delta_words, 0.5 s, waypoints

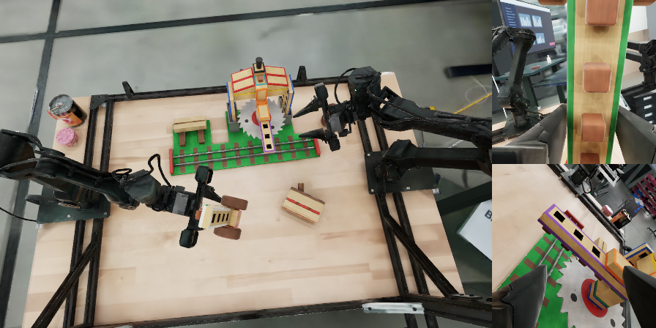R 137 704 384, -94 32 -13, -32 -66 68, 53. L -52 652 132, 97 -8 -24, -22 22 -95, 31. Camera 890, -2 93 36, 100 2 0

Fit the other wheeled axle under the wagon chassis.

R right 99 down 44 away 91 tipnear 3 cw 7 tipright 13 open 1 L right 2 up 2 near 3 tipaway 2 cw 1 tipright 1 close 31
